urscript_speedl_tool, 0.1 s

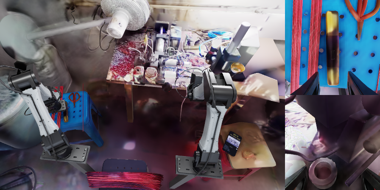R 413 825 647, 66 40 63, 69 -1 -72, 74. L -509 1018 557, -9 95 30, 96 0 29, 38. Camera 838, 2 83 56, 100 -3 0

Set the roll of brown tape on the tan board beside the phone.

speedl(in_tool([0.000, 0.000, 0.000, 0.00, 0.00, 0.00]), a=5) # right
rq_move(87) # right
speedl(in_tool([0.000, 0.000, 0.000, 0.00, 0.00, 0.00]), a=5) # left
rq_move(157) # left
